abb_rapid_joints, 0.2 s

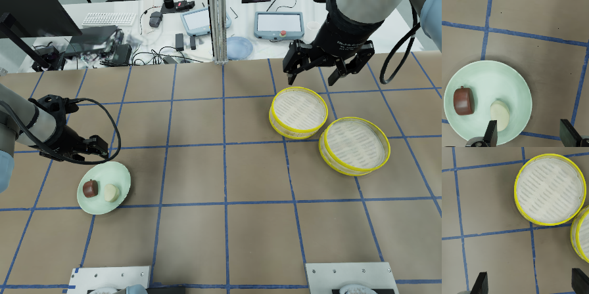R joints 93 -89 87 -97 -90 7, 532 -212 357, 13 2 -99, -7 -100 -3, 88. L joints -72 -81 -119 -69 90 9, 427 376 204, 2 1 -100, 17 -98 -1, 67. Camera 224 -16 693, 41 3 -91, -2 -100 -5
T_ROB_R: MoveAbsJ [92.8,-88.7,87.2,-96.6,-89.6,6.6], vmax, fine, tool0;
T_ROB_R: g_MoveTo 87.8;
T_ROB_L: MoveAbsJ [-71.7,-80.7,-118.7,-69.0,89.8,8.6], vmax, fine, tool0;
T_ROB_L: g_MoveTo 67.3;

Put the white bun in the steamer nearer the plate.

T_ROB_L: MoveAbsJ [-63.3,-78.5,-133.2,-57.5,89.5,11.0], vmax, fine, tool0;
T_ROB_L: g_MoveTo 58.3;
